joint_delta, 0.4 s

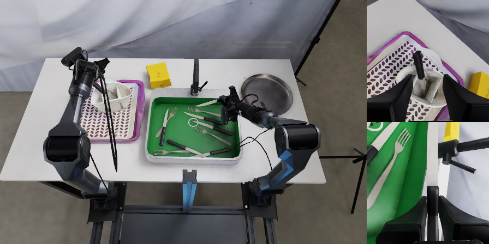R joints 10 97 -37 -55 -31 -46, 393 -185 122, 72 46 -52, 52 15 84, 15. L joints -3 93 -83 21 51 -50, 432 357 265, 57 28 -77, 62 -76 18, 42. Camera -170 3 974, 47 -1 -88, -2 -100 0

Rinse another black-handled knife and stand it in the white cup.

R428528489432349429485
